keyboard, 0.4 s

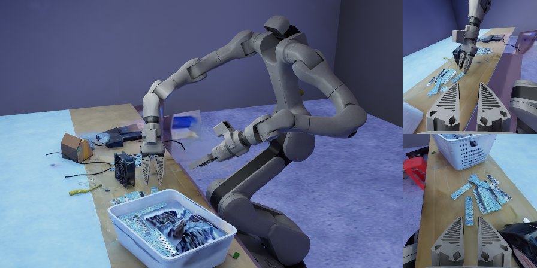R -195 789 1597, 5 85 -53, -100 1 -7, 45. L -15 690 1541, -71 59 38, 58 17 80, 60. Camera 823, 0 34 94, 100 0 0

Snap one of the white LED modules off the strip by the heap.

R> d3 f7 w1 q1 L> x1
